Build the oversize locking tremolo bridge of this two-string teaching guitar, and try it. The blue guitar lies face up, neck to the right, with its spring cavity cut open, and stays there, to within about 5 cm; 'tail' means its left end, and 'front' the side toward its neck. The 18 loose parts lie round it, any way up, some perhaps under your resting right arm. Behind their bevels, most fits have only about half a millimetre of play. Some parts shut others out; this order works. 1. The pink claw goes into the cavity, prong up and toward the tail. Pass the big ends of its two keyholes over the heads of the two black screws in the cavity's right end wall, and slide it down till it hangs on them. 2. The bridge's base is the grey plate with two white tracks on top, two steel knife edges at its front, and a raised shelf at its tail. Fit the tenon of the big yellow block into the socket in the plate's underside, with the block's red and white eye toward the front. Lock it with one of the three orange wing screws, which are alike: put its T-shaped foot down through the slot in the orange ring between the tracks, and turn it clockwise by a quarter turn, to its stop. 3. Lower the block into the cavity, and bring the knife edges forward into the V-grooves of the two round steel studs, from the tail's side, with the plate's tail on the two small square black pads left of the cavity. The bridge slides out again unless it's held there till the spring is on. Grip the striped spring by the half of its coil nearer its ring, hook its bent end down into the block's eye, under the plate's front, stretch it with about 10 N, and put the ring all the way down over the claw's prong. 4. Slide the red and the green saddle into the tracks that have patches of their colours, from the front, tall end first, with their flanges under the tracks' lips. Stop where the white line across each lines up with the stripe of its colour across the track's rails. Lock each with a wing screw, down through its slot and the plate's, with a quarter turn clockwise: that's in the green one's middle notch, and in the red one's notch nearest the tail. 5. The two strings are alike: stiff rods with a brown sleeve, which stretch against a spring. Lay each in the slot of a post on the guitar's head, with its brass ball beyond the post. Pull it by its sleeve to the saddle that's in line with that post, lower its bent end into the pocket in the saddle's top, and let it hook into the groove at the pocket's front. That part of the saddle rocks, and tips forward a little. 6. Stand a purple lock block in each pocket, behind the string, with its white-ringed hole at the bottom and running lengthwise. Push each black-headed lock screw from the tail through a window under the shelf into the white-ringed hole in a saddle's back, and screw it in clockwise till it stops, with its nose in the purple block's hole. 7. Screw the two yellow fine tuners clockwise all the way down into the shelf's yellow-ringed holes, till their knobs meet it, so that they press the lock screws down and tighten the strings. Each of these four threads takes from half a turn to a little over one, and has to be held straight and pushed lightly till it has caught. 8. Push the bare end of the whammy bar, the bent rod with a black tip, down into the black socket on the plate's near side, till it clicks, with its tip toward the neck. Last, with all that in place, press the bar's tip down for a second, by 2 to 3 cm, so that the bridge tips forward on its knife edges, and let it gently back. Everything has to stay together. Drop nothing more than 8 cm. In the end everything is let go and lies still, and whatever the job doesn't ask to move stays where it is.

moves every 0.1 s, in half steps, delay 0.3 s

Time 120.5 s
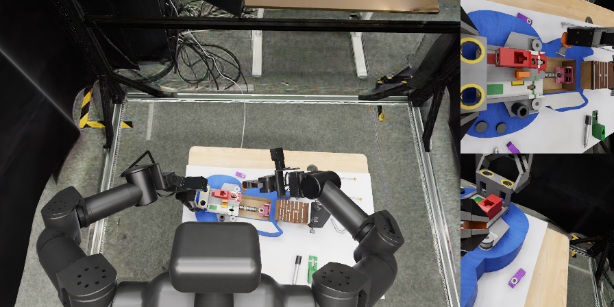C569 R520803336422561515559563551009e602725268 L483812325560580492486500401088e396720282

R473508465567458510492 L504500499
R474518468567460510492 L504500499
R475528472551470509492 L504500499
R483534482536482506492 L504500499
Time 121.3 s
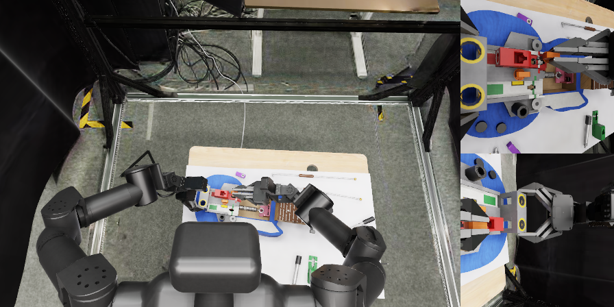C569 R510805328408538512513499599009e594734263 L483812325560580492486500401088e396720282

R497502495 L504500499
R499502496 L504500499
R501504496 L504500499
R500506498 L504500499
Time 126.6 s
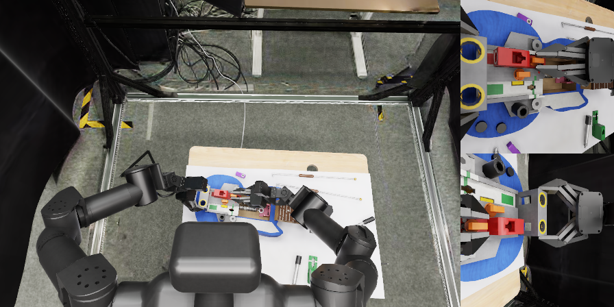C569 R510815327414550512514501599017e591735265 L483812325560580492486500401088e396720282

R504498501493498439500 L504500499
R498494502494496441500 L504500499
R493492503495496456500e440504549 L504500499
R489492504497498469500e445506535 L504500499
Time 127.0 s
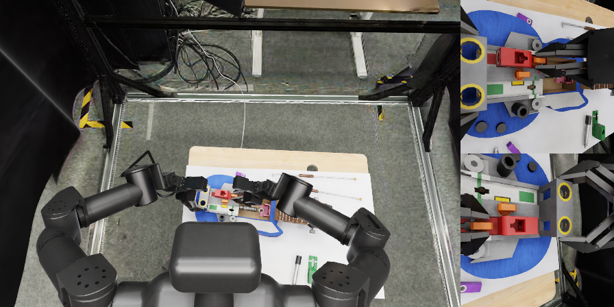C569 R512816327450587507515501599017e594728273 L483812325560580492486500401088e396720282

R492496500499500484500 L504500499
R493496503 L504500499
L504500499
L504500499
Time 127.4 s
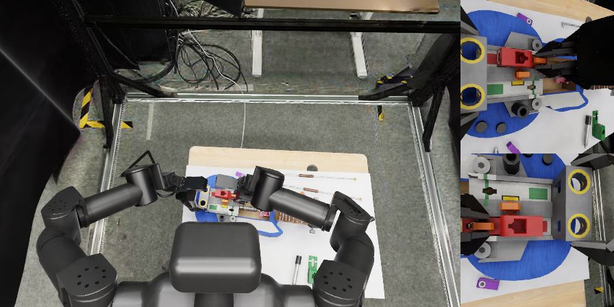C569 R512816327474596503513500599017e586728281 L483812325560580492486500401088e396720282

L504500499
L504500499
L504500499
L504500499
L504500499
R502478500499500504500 L504500499
R504456499501500506500 L504500499
R478458508503502531515 L504500499
R449470509507502555515 L504500499
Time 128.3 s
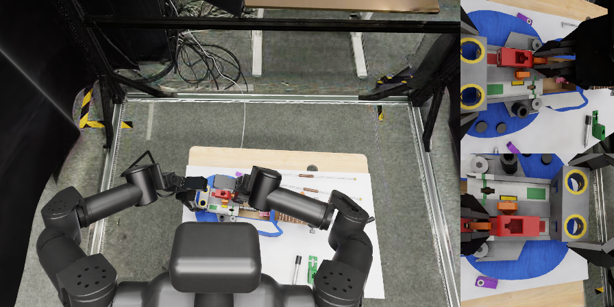C569 R512815327473596503513500599017e587727280 L483812325560580492486500401088e396720282

R478494497503502533510 L504500499
R504508491498502508500 L504500499
L504500499
L504500499
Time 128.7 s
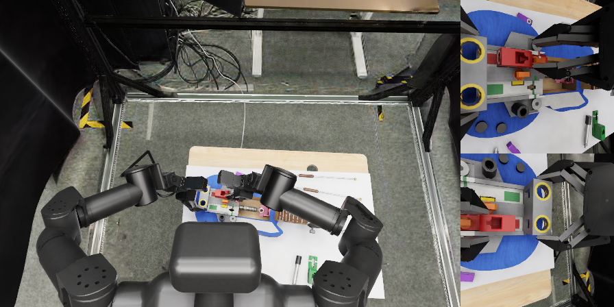C569 R506808328450586507513500599031e592727276 L483812325560580492486500401088e396720282

L504500499
L504500499
L504500499
L504500499
L504500499
R494508501 L504500499
R489516502 L504500499
R488516499 L504500499
R492510498 L504500499
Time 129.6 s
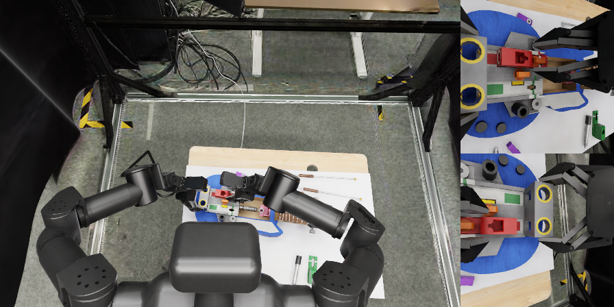C569 R506808328450586507514500599031e593728275 L483812325560580492486500401088e396720282

R492510498 L504500499
R490512500 L504500499
R488514497 L504500499
R488512497 L504500499
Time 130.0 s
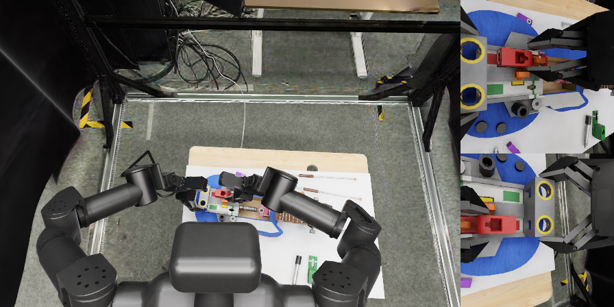C569 R505811329450586507514500599031e591729275 L483812325560580492486500401088e396720282

R492508498 L504500499
R494504499500500500469 L504500499
R496502499500500500469 L504500499
R496500499500500498475 L504500499
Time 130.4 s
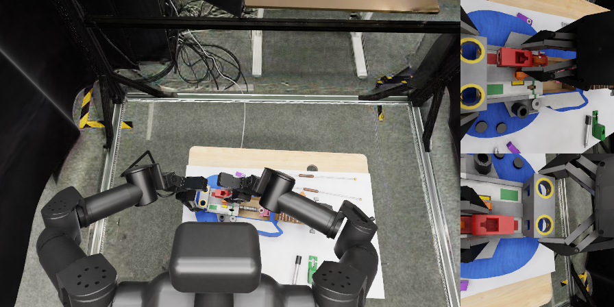C569 R503813329450586507514500599031e590730275 L483812325560580492486500401088e396720282

R498500500500500498475 L504500499
R498500500500498500475 L504500499
L504500499
L504500499
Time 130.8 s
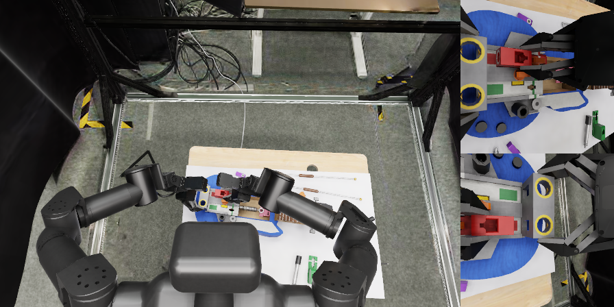C569 R503813328450586507514500599026e589730275 L483812325560580492486500401088e396720282

L504500499
L504500499
L504500499
L504500499
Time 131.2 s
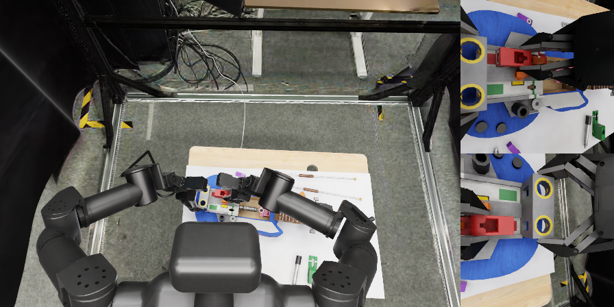C569 R503813329450586507513500599026e589730275 L483812325560580492486500401088e396720282

L504500499
L504500499
R498500500 L504500499
R496500499 L504500499
L504500499
L504500499
L504500499
L504500499
L504500499
L504500499
L504500499
L504500499
R502500500 L504500499
R502500498 L504500499
L504500499
L504500499
L504500499
L504500499
L504500499
L504500499
L504500499
L504500499
R500500500500500500514 L504500499
R500500500500500500505 L504500499
L504500499
L504500499
L504500499
L504500499
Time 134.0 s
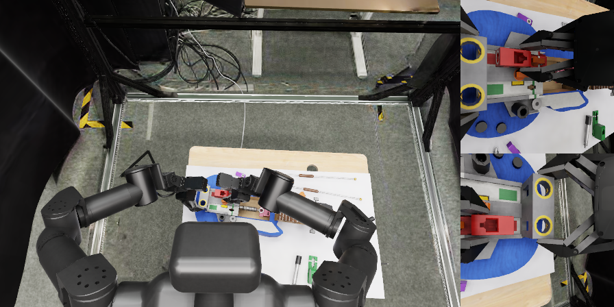C569 R503813328450586507513500599031e589730275 L483812325560580492486500401088e396720282

L504500499
L504500499
L504500499
L504500499
L504500499
L504500499
L504500499
L504500499
R508486500 L504500499
R515474499 L504500499
R531472497497500485494 L504500499
R545478499496500471494 L504500499
R525482507502500482500 L504500499
R515494507502500482493 L504500499
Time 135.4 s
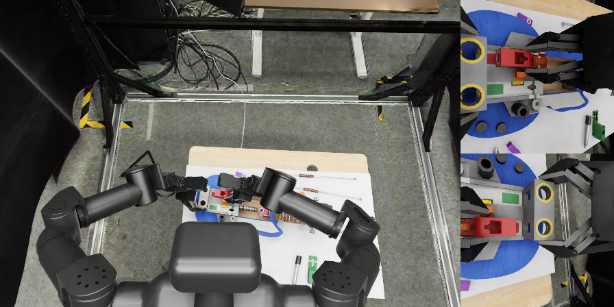C569 R507811327454589505514502599029e591728276 L483812325560580492486500401088e396720282

R527508500496500471493 L504500499
R509500504500498482495 L504500499
R497504512503498495500 L504500499
R496514507 L504500499
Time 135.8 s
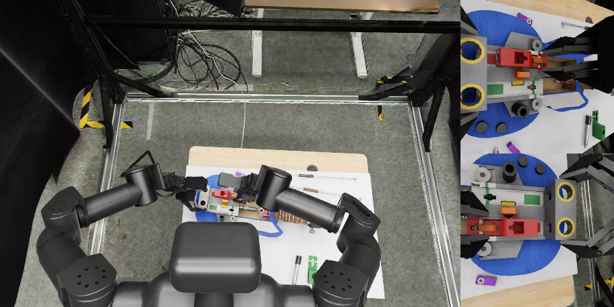C569 R513810326469595503514502599022e590726279 L483812325560580492486500401088e396720282

R494516507 L504500499
R495510505 L504500499
R497510503 L504500499
R495510503 L504500499
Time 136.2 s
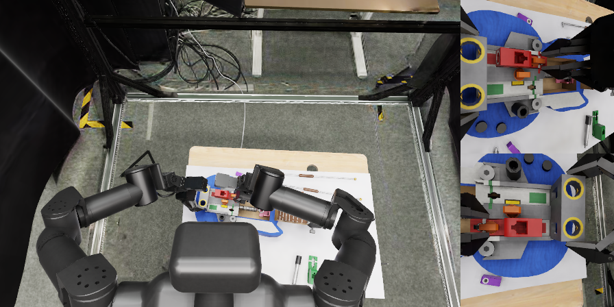C569 R513812327474596503513501599019e587726282 L483812325560580492486500401088e396720282

R495514503 L504500499
R495514503 L504500499
R497510503 L504500499
R498504502 L504500499
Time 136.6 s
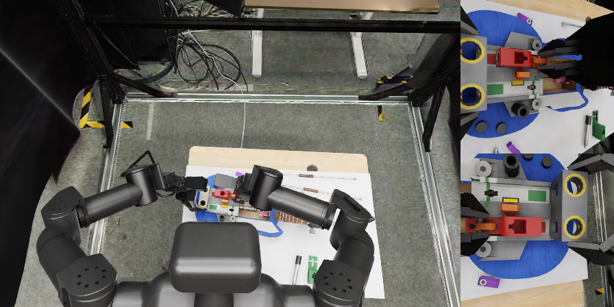C569 R512815327474596503513501599019e586727282 L483812325560580492486500401088e396720282

L504500499
L504500499
R499498504 L504500499
R499498504 L504500499
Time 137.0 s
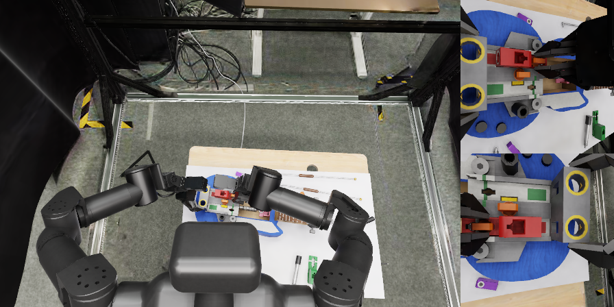C569 R512816327474597503513501599019e585728282 L483812325560580492486500401088e396720282

L504500499
L504500499
L504500499
L504500499
R498498502500502500495 L504500499
R498498502500502500495 L504500499
R492500500500506500492 L504500499
R488502497500512500493 L504500499
R489502494500518502494 L504500499
R495502493498522502495 L504500499
R498502491498518502495 L504500499
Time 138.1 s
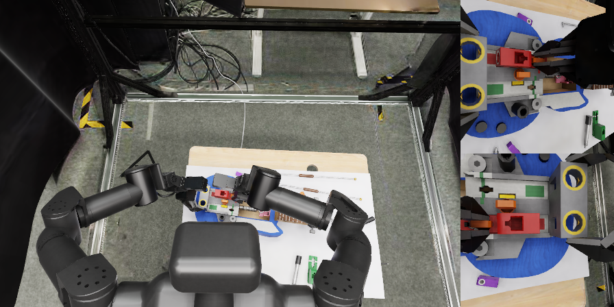C569 R511816328475597505518500598009e584729281 L483812325560580492486500401088e396720282

R500500492498512502495 L504500499
R504500493498508500505 L504500499
R506502493498508500500 L504500499
R506504491498510500500 L504500499
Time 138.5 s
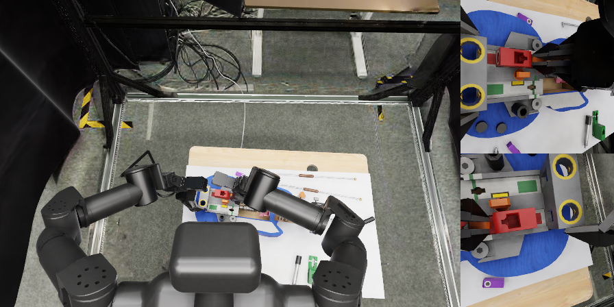C569 R510816327475596508529500596009e582732278 L483812325560580492486500401088e396720282

R508504491498510500500 L504500499
R508504491496518499500 L504500499
R508504491496528499500 L504500499
R504502493496542499500
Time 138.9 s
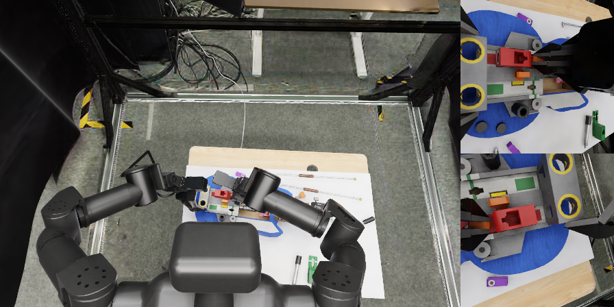C569 R511815327475596511536499593009e580735275 L483812325560580492486500401088e396720282

R500500500500500500500
R500500500500500500500
R507498504500510498500
R500500498500506500500
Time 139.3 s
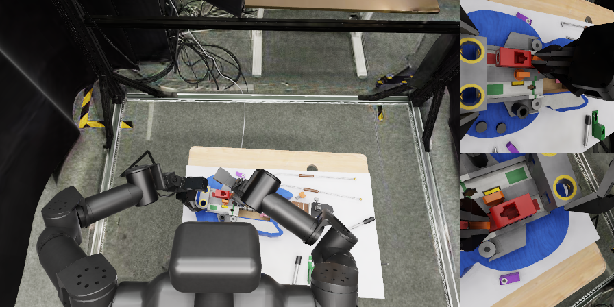C569 R511816327477596513549500587009e577739271 L484812325560580492486500401088e396720282

R501502496498518502500
R502502492498534502500
R499502494498556502500
R497502495498572502500
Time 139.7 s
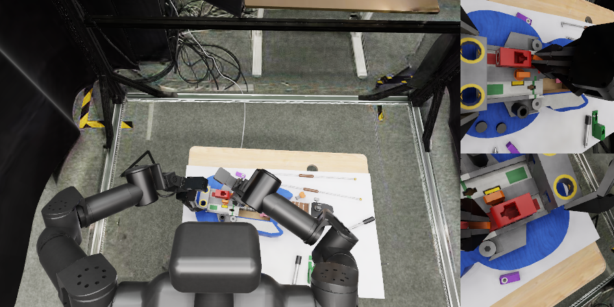C569 R511816327479596515556499583009e574741268 L484812325560580492486500401088e396720282

R497502495497584503500
R498502498497594505500
R498502498497596505500e437516439
R499502496497594505500e475508454
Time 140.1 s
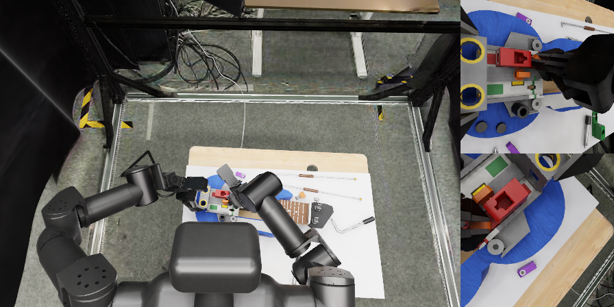C569 R511816327487596523585498552009e562748257 L484812325560580492486500401088e396720282

R501504494495580503500
R499504494496560501500
R497502495498538502500
R497502495498526500500
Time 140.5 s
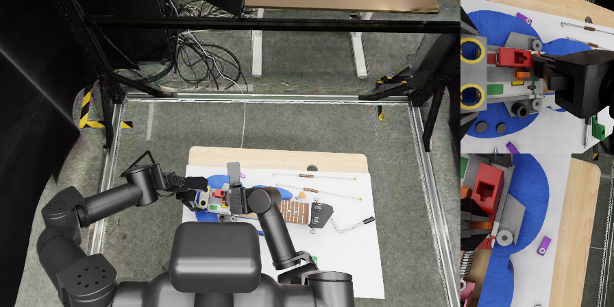C569 R511816327500596527600501496009e553751248 L484812325560580492486500401088e396720282

R500500500500500500500
R500500500500500500505
hold
hold
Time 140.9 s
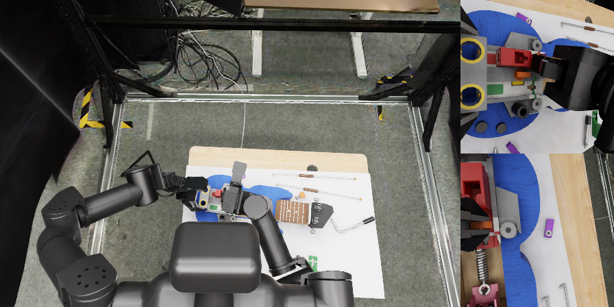C569 R510816327505597525598501479010e551751245 L484812325560580492486500401088e396720282

hold
R500500500500502500514
hold
R500500500500500500496
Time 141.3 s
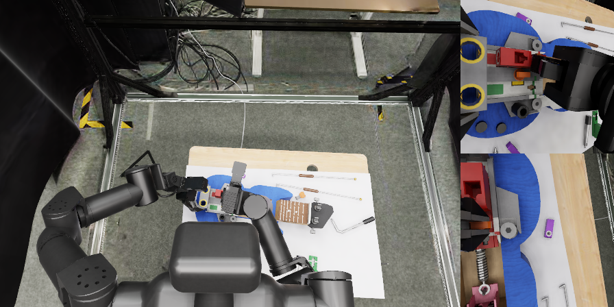C569 R511816327505597525597500477010e551751245 L484812325560580492486500401088e396720282

R500502500500498500491
R500502498500498500494
hold
hold
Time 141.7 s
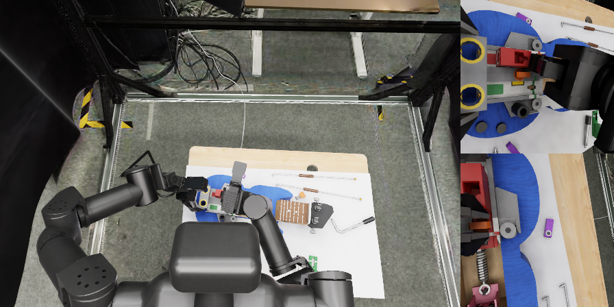C569 R510815327505597525597501476013e551751245 L484812325560580492486500401088e396720282

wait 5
R501482496
R500464492
R518460471496502501500
R539464451492500500500e551502472
R572490434487500501500e584500463
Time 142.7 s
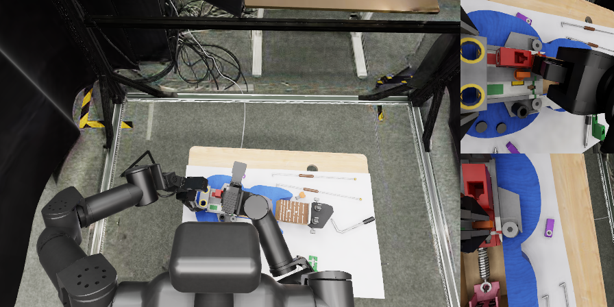C569 R511813326506597525597500477013e553751244 L484812325560580492486500401088e396720282

R594512424485498501500
R600522415484498501505
R600520413482498500505e596478451
R600520413482498500529e604470455
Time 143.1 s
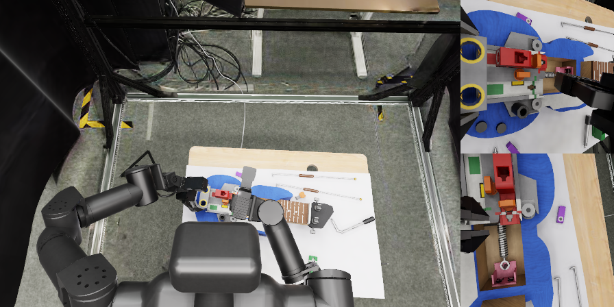C569 R522809313503599517598501478013e565750237 L484812325560580492486500401088e396720282

R604520416484498499526
R598518415482498500536
R599518413482498500524
R600518415484498501514e591438466
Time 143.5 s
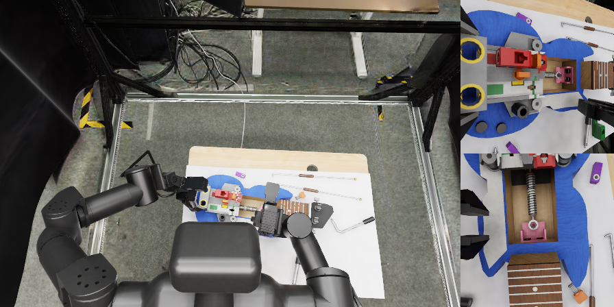C569 R542812295501600505598500480038e582745227 L484812325560580492486500401088e396720282

R600518413481498502500e594430473
R604518414482498500500
R601518411482498500500
R601518411482498500500
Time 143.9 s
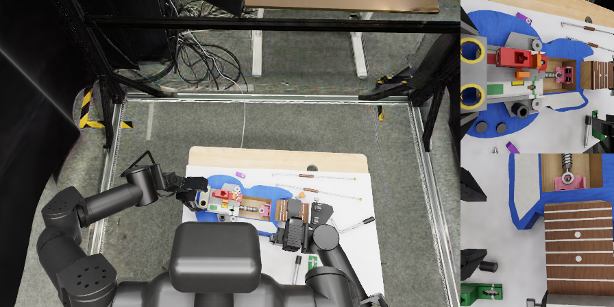C569 R561816278498600492598501482061e598735219 L484812325560580492486500401088e396720282

R602518414482498500500
R583514430484500499500
R562510448488500499500
R530504474
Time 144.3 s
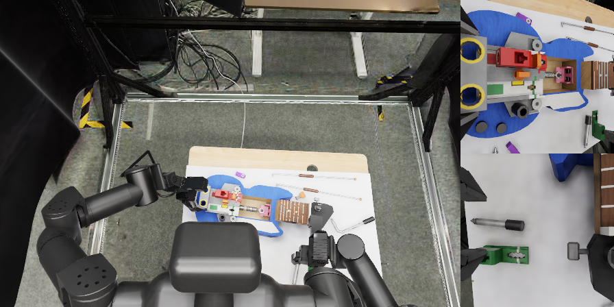C569 R580819261496598480599501485061e609724214 L484812325560580492486500401088e396720282

R514500493
hold
hold
hold
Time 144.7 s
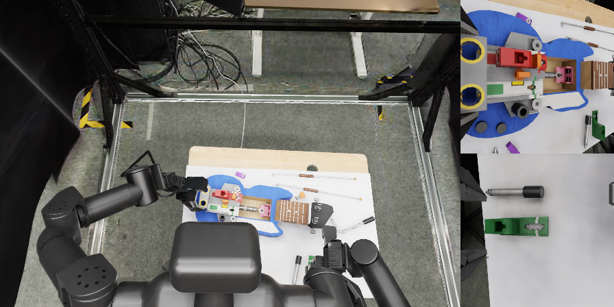C569 R588821254496597474599500485061e612720213 L484812325560580492486500401088e396720282

R502514498500500500491
R501526494500500498491
R495532493500500500483
R493532494500500502488
R497528497500500500493
R496522499
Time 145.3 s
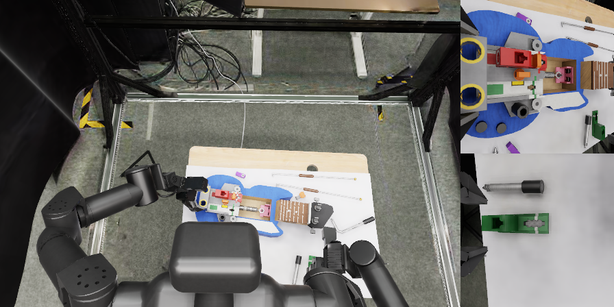C569 R588825253497597474599499485050e611721213 L484812325560580492486500401088e396720282

R496516501
R496514501
R496516501
R496516499
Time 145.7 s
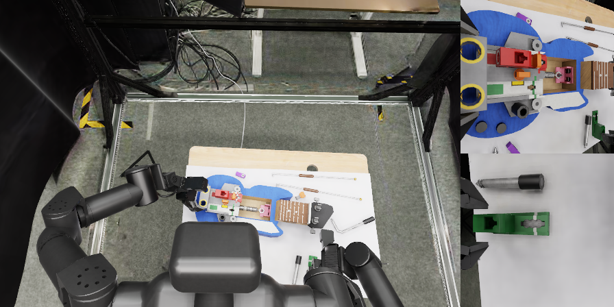C569 R588829252497596474599499486043e609723214 L484812325560580492486500401088e396720282

R496514499
R496510501
R497504503502502500460
R497502503502502500460
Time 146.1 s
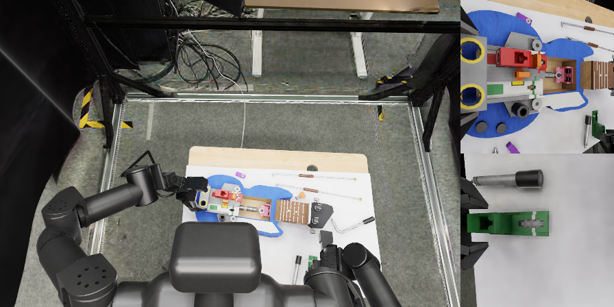C569 R588832251497597474599499486043e609724214 L484812325560580492486500401088e396720282

R498500502500500500470
R498502502500500500475
R498502502500500500475
R497500503500500502475
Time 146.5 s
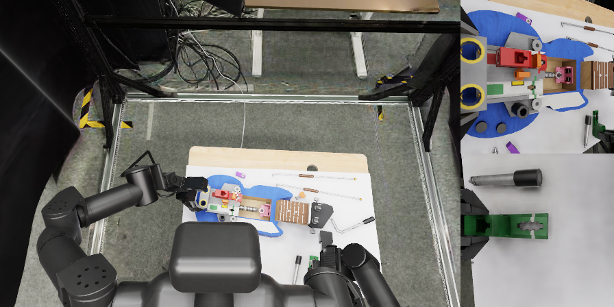C569 R588833251497597474599499485026e608724214 L484812325560580492486500401088e396720282

R497500503
hold
hold
hold
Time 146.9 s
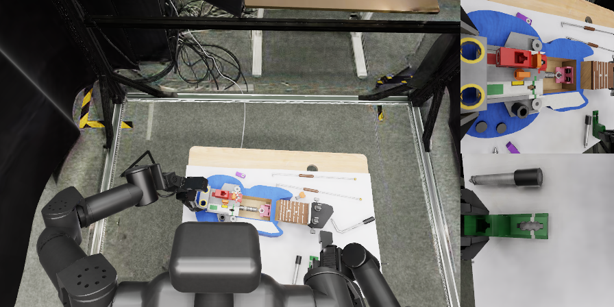C569 R588833251497596474599499485026e609724214 L484812325560580492486500401088e396720282

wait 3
R498482500
R498464500502502500490
R477444503506522518490
R452430506509542535490
R443428510503554542490
R432430512500560549490
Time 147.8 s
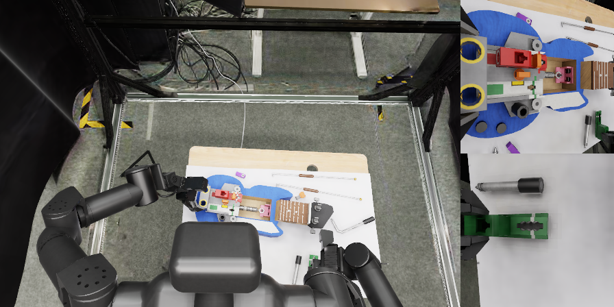C569 R584826253488596477597507478026e609721211 L484812325560580492486500401088e396720282

R427434523492562547490
R424438529484560546490
R418446540479556541490
R415452545474552535490
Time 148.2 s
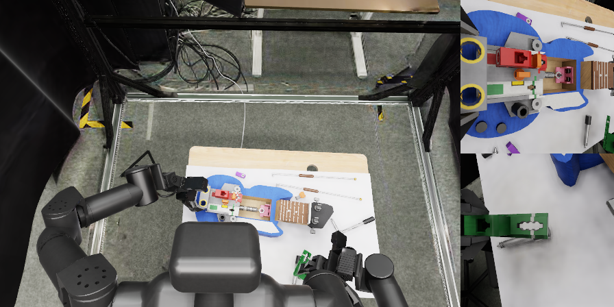C569 R568810257448585491571538441026e608717202 L484812325560580492486500401088e396720282

R408462556472546527490
R408470564470542518490
R412478575474536507490
R420486579476532497490
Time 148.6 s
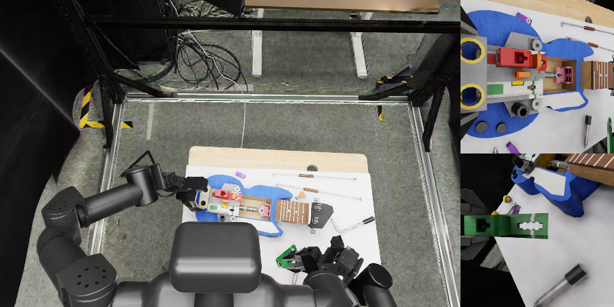C569 R552800268427568503531537412026e603720199 L484812325560580492486500401088e396720282

R427494583480528488490
R433498584483524484490
R436504587485522476490
R438510591484520470490
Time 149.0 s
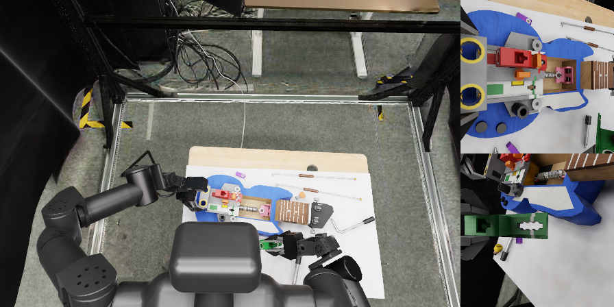C569 R538799281429570507510519402026e594729200 L484812325560580492486500401088e396720282

R436516599486520462490
R437524605489520455490e434558654
R443518586491512463490e453534643
R459512567494506470490
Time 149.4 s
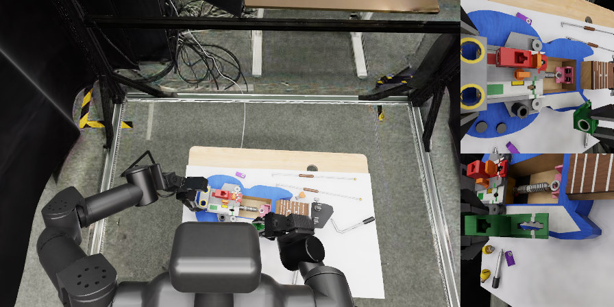C569 R528804300454588506493503400026e579744216 L484812325560580492486500401088e396720282

R477518538499504485490
R483520515e505498532
R498516500e517496518
R503502503
